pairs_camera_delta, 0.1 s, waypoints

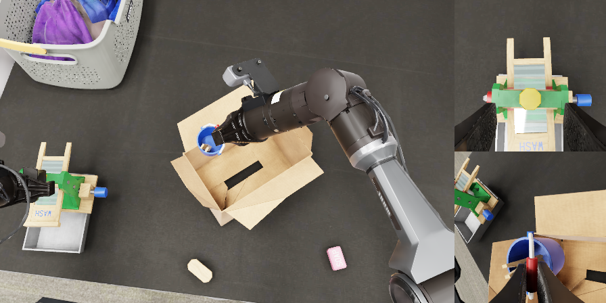R -7 -32 671, -66 20 73, 66 -31 68, 7. L -344 42 676, 3 -14 99, 100 5 -3, 52. Camera 854, 0 -36 -93

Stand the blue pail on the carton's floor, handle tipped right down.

R: position x=-6 y=+19 z=+46 rotation rx=-2.8 ry=+2.2 rz=-0.4 grip=-7 | L: position x=+0 y=-1 z=+0 rotation rx=+0.1 ry=-0.3 rz=-0.1 grip=+1
